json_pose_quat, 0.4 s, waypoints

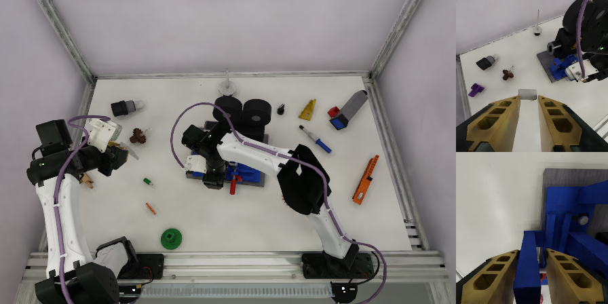R 258 52 65, 3 5 -100, 99 -14 3, 33. L 264 303 245, 63 -38 -67, -52 -85 0, 25. Camera -159 -4 966, 49 2 -87, 0 -100 -2
{"right": {"position": [0.258, 0.052, 0.065], "rotation": [0.009, -0.754, -0.656, -0.030], "gripper": 0.033}, "left": {"position": [0.264, 0.303, 0.245], "rotation": [0.108, 0.880, -0.249, 0.390], "gripper": 0.025}}

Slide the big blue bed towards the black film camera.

{"right": {"position": [0.252, 0.046, 0.063], "rotation": [0.006, -0.752, -0.659, -0.005], "gripper": 0.034}, "left": {"position": [0.263, 0.303, 0.245], "rotation": [0.107, 0.879, -0.252, 0.390], "gripper": 0.000}}
